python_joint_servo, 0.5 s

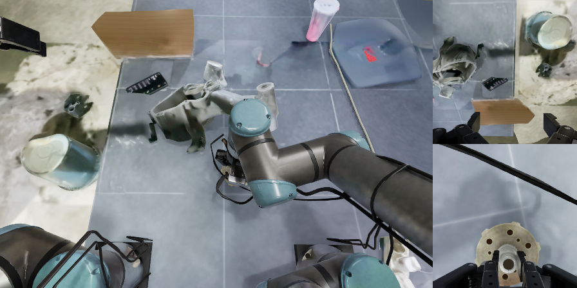R joints 107 -94 141 -136 -90 30, 284 -56 58, -1 0 -100, 23 97 0, 27. L joints 72 -127 112 -103 -81 -15, 372 341 443, 49 0 -87, 2 100 1, 88. Camera 73 2 748, 39 1 -92, 1 -100 -1
right.servo_j([1.873, -1.645, 2.452, -2.373, -1.577, 0.528])
right.gripper.move(0.027)
left.servo_j([1.257, -2.217, 1.951, -1.796, -1.416, -0.255])
left.gripper.move(0.088)

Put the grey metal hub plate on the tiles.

right.servo_j([1.872, -1.681, 2.433, -2.318, -1.577, 0.527])
right.gripper.move(0.000)
